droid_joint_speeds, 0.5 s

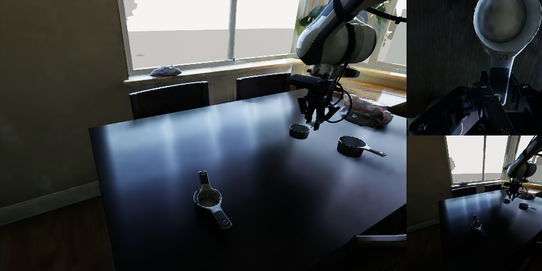R joints 8 41 -26 -97 23 133 56, 649 -174 112, 0 0 -100, 99 10 0, 26. Camera 207 502 439, 78 -43 -46, -48 -88 0

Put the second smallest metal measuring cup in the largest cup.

[-0.07, -0.03, -0.02, -0.07, -0.14, 0.15, -0.36, 1.00]
